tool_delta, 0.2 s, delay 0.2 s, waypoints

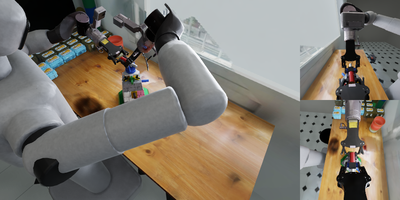R -88 456 581, -47 82 34, 58 0 81, 42. L -119 459 603, 76 36 -54, -58 -1 -82, 22. Camera 735, 0 78 62, 100 0 0

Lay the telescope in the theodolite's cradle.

R500500501500500500458 L503500505500500500478
